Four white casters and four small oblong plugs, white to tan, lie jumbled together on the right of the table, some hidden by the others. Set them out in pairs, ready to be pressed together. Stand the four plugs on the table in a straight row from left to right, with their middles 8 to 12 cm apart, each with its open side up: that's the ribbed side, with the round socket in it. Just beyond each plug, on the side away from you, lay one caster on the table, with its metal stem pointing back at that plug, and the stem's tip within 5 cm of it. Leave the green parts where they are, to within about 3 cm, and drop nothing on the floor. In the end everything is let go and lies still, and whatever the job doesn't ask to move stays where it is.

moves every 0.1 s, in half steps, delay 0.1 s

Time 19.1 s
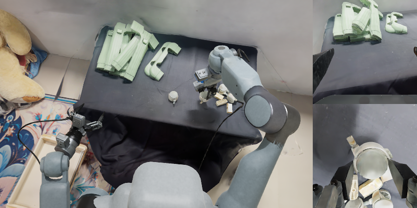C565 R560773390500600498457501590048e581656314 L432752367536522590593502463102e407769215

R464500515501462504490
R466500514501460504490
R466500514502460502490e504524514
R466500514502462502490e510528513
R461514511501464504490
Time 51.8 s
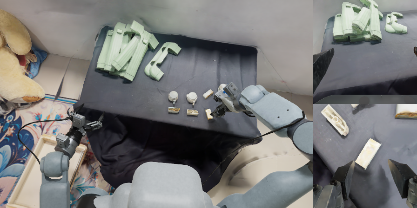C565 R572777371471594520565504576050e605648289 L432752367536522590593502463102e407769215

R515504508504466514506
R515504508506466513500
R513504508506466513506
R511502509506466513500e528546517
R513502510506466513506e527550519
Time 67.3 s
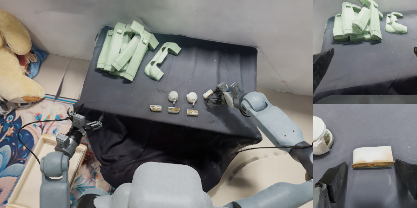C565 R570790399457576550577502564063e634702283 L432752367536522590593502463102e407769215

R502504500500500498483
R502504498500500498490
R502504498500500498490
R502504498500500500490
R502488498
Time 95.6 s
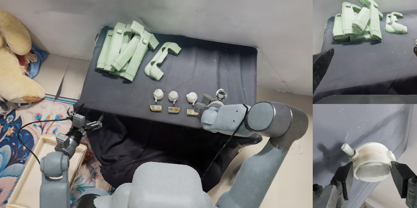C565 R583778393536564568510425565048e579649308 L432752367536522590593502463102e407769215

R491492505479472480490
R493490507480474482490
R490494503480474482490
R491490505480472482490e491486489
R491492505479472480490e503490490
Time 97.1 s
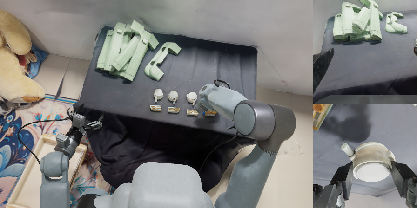C565 R573777392529585545429487569048e568643306 L432752367536522590593502463102e407769215

R487518506480472482490e507524523
R494530503487484490490e540534525
R495530505
R494526503
R498520502e540526513
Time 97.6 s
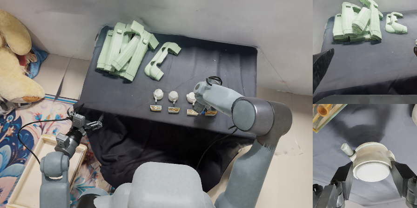C565 R572783393530587540421500561048e571648310 L432752367536522590593502463102e407769215

R498516502e554530509
R496516501
R494508503
R501508504e533522506
R501510504e541528507
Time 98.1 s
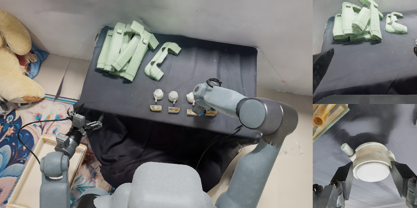C565 R572786393531586541420500560048e577652312 L432752367536522590593502463102e407769215

R498514500
R496506502500500500522
R501500504500500500522
R500498502500500500518e508506501
R498500500500500500505
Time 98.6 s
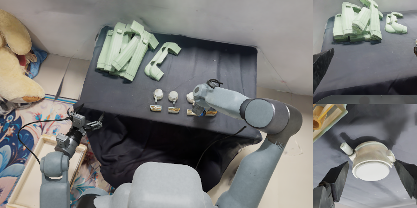C565 R572788393530587540421500561068e582655312 L432752367536522590593502463102e407769215

R498500500
R500500500
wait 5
R498482496
R495462493
R495438495
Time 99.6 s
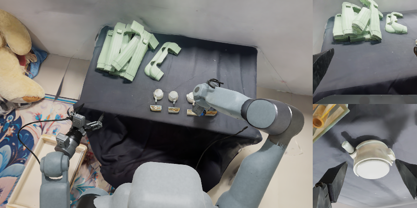C565 R571784393530586540421500561068e584654310 L432752367536522590593502463102e407769215

R499428496e532474464
R518422496502500500508e547476454
R531424492502500500508
R545424488500498500515
R551426487500500500510
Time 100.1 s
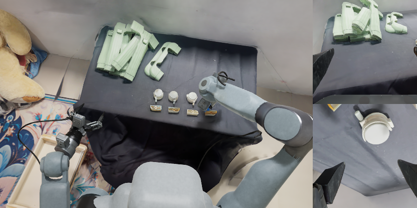C565 R577766391530586540420500560078e590647301 L432752367536522590593502463102e407769215

R535456491500502500507
R512484496
R502500498
hold
hold
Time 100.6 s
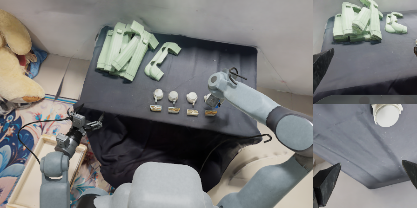C565 R581760390530586540421500561085e594644295 L432752367536522590593502463102e407769215

hold
hold
hold
hold
hold
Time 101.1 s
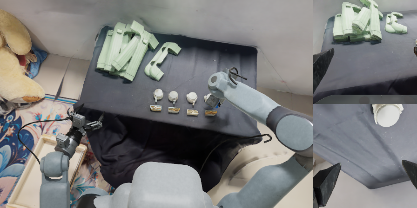C565 R581760390531586540421500561085e594644295 L432752367536522590593502463102e407769215

hold
hold
hold
hold
hold
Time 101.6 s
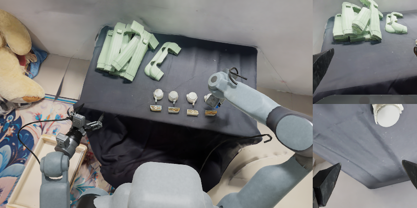C565 R581760390531586540421500561085e594644295 L432752367536522590593502463102e407769215

done
